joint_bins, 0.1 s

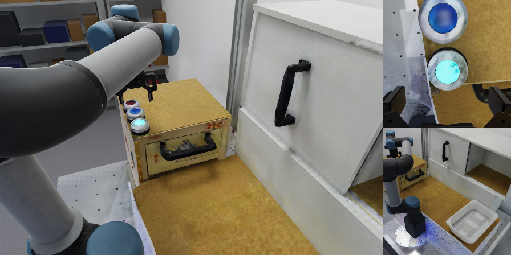R joints -126 -97 98 -91 -90 -31, 149 432 344, 0 -1 -100, 100 -9 0, 85. Camera 40 -358 768, 30 77 -57, 93 -37 0

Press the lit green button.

128 128 128 128 128 128 254
